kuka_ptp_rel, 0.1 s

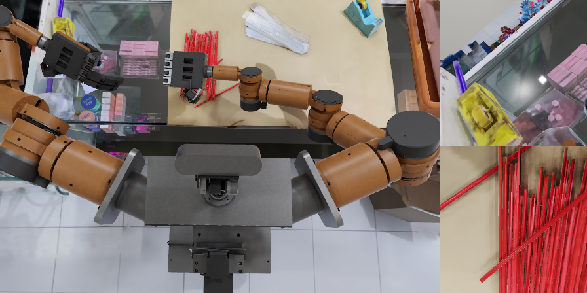R joints 152 -108 18 35 -1 8 -143, 364 153 45, 6 -6 -100, -68 -73 0, 18, tips -96 -82 141, -84 -98 143, -59 -111 138, -37 -90 43, -19 -109 35. L joints -91 -31 -116 64 -122 -125 -36, 439 511 90, 57 1 -82, 2 -100 0, 151, tips -94 46 167, -183 207 115, -160 232 111, -37 90 43, -19 109 34. Camera -146 -6 1270, 22 1 -98, 1 -100 0

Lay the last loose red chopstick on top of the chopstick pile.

R: PTP_REL {A1 0.14, A2 0.07, A3 -0.11, A4 0.07, A5 0.07, A6 -0.04, A7 0.03}
R: GRIP(16.7)
